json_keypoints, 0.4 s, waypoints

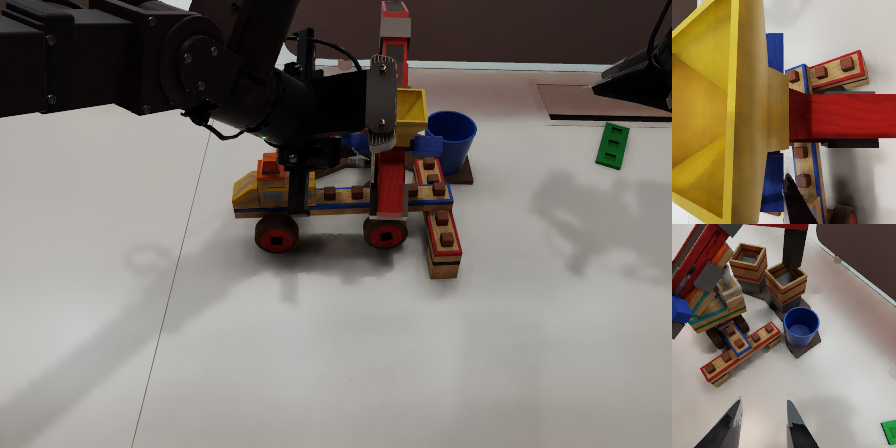R 391 -230 231, 45 64 -62, 81 -58 -2, 26. L 372 20 166, 44 -58 -69, -83 4 -56, 16. Camera -74 40 533, 68 -2 -74, 0 -100 2
{"right": {"points": [337.3, -306.4, 305.9, 372.2, -216.1, 231.4, 409.9, -243.1, 230.7]}, "left": {"points": [319.5, 89.6, 248.9, 357.0, 21.0, 156.1, 386.9, 19.7, 176.1]}}

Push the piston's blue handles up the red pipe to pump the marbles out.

{"right": {"points": [336.9, -305.7, 307.7, 371.1, -216.0, 232.0, 409.1, -243.5, 231.1]}, "left": {"points": [332.6, 91.7, 262.5, 382.0, 23.0, 176.8, 398.2, 22.8, 188.6]}}
